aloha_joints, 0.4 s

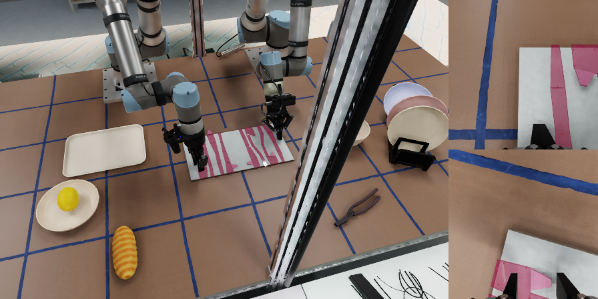R joints 98 -61 104 -141 -90 82, 609 -154 31, 14 4 -99, -96 -26 -14, 36. L joints -98 -118 -133 17 95 -8, 543 184 24, 58 0 -82, 1 -100 1, 0. Camera 1324 -241 918, -65 16 -75, 25 97 0
[-1.717, -2.057, -2.321, 0.293, 1.654, -0.131, 0.00, 1.705, -1.062, 1.812, -2.464, -1.565, 1.434, 0.40]

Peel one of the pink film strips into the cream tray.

[-1.717, -2.057, -2.321, 0.294, 1.654, -0.131, 0.01, 1.705, -1.039, 1.792, -2.464, -1.565, 1.435, 0.40]
